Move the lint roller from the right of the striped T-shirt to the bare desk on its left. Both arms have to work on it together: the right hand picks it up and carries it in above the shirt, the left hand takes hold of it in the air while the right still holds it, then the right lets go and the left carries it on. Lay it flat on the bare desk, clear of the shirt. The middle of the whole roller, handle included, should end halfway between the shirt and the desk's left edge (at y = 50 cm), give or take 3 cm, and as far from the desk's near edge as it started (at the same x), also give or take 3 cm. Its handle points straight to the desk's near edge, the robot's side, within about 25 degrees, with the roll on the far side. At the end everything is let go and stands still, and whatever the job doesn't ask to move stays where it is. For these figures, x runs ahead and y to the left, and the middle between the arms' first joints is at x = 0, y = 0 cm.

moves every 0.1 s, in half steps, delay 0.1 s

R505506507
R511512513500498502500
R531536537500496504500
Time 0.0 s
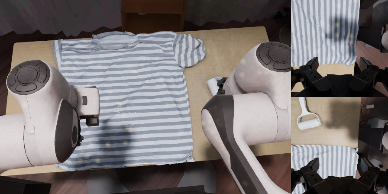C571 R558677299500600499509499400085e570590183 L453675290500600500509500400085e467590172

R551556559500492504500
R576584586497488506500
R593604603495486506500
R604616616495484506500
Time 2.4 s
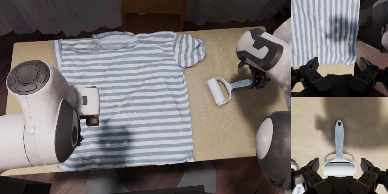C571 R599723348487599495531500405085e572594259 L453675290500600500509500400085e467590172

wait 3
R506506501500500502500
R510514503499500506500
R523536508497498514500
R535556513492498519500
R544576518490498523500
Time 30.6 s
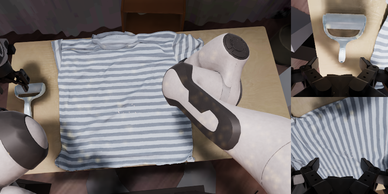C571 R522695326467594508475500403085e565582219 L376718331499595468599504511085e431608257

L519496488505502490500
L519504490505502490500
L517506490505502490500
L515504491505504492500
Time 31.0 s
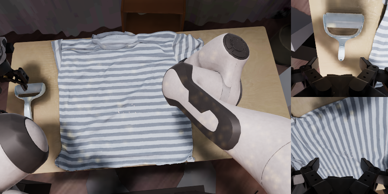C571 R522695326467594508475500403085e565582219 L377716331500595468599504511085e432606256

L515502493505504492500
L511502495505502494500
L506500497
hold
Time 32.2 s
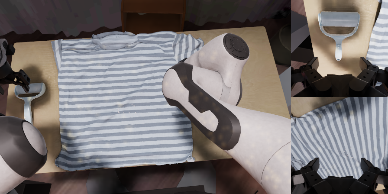C571 R522695326467594508475500403085e565582219 L379716329502596471600500510085e432604254

hold
hold
hold
hold
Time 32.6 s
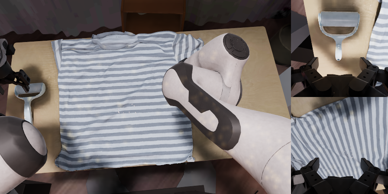C571 R522695326467594508475500403085e565582219 L379716329502596471600500510085e432604254

hold
hold
hold
hold
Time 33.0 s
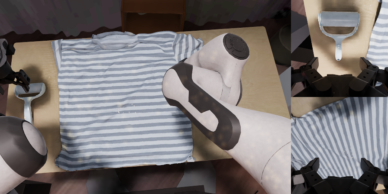C571 R522695326467594508475500403085e565582219 L379716329502596471600500510085e432604254

done
